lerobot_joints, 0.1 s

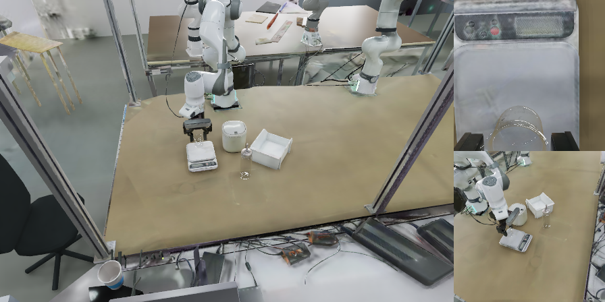R joints -5 9 -20 -132 5 141 -27, 476 -221 113, 0 0 -100, -1 -100 0, 52. Camera 1590 -277 1051, -72 13 -68, 18 98 0
{"j1.pos": -4.9, "j2.pos": 9.0, "j3.pos": -19.9, "j4.pos": -132.5, "j5.pos": 4.7, "j6.pos": 141.4, "j7.pos": -26.7, "grip.pos": 81}

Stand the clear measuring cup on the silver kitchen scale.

{"j1.pos": -4.6, "j2.pos": 13.1, "j3.pos": -18.7, "j4.pos": -130.7, "j5.pos": 6.7, "j6.pos": 143.5, "j7.pos": -26.3, "grip.pos": 18}
